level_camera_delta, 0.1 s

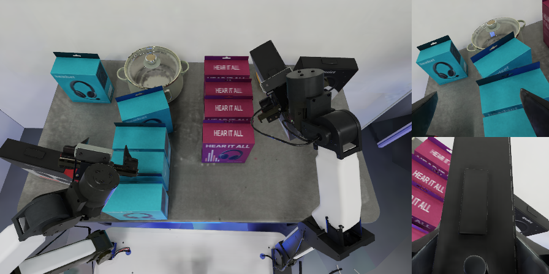R 218 498 377, 6 60 80, 83 -47 29, 62. L -228 569 250, -9 43 90, 94 33 -6, 87. Camera 945, 3 90 44, 100 -4 0

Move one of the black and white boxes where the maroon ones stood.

R553522519501542515460 L463548499495456485501
